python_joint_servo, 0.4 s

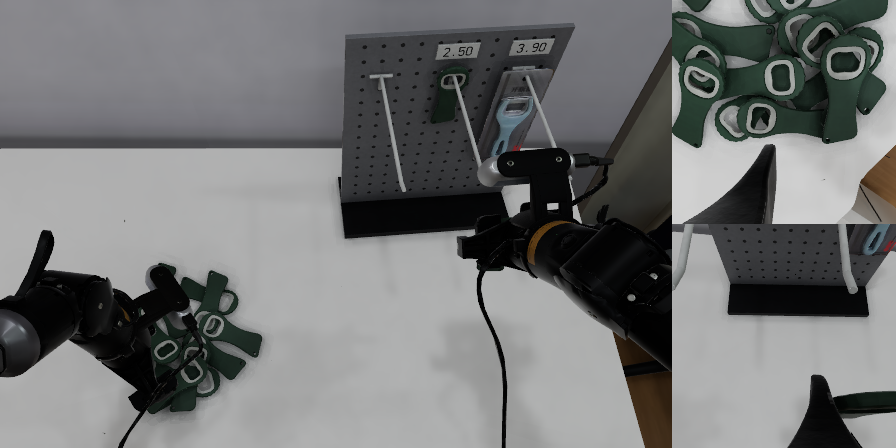R joints 33 75 -61 -27 44 40, 334 -175 315, 64 5 -77, 10 -100 1, 45. L joints -8 87 -41 0 43 44, 246 267 131, 6 -3 -100, -79 -61 -3, 99. Camera 7 23 844, 53 -1 -84, -1 -100 1
right.servo_j([0.573, 1.311, -1.057, -0.465, 0.776, 0.702])
right.gripper.move(0.045)
left.servo_j([-0.145, 1.513, -0.715, -0.003, 0.747, 0.777])
left.gripper.move(0.099)

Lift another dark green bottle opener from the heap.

right.servo_j([0.559, 1.328, -1.078, -0.462, 0.765, 0.704])
right.gripper.move(0.032)
left.servo_j([-0.141, 1.526, -0.697, -0.010, 0.752, 0.785])
left.gripper.move(0.100)
